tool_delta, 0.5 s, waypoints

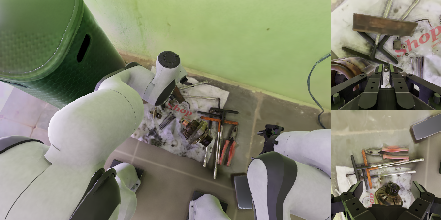R 326 586 -7, 1 100 3, -34 3 -94, 85. L -3 783 254, -5 100 -2, 59 1 -80, 10. Camera 921, 0 98 21, 100 0 0

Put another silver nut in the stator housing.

L449390487509495537491
